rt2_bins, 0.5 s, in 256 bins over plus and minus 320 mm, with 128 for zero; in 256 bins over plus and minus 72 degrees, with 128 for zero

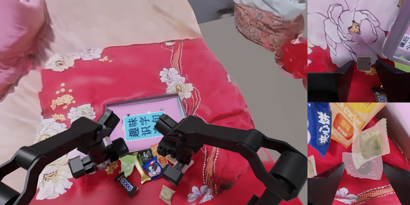R 220 -146 13, -2 -2 -100, 74 -67 0, 74. L 258 126 13, -3 2 -100, 33 -94 -3, 39. Camera -57 -3 803, 57 -9 -82, -15 -99 0

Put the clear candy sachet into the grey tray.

0 128 128 129 128 127 128 51 128 127 128 127 128 128 155
